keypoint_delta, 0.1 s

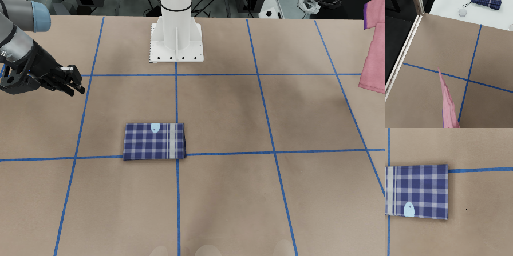R -331 558 372, 30 95 1, -95 30 -4, 37. L 817 191 543, 11 92 -38, -96 0 -28, 13. Camera 809, 5 91 41, 100 -5 0

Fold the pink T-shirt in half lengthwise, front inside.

R500500500504499500496502500 L500500500512500504487500497
